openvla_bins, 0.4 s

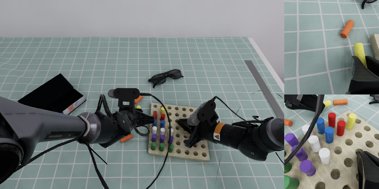R 131 93 607, -62 -10 78, 69 -55 47, 0. L -18 65 622, 23 -7 97, 97 2 -22, 12. Camera 554, 2 -63 -78

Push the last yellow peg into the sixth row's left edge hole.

128 128 128 128 128 128 0 132 122 123 99 146 80 0
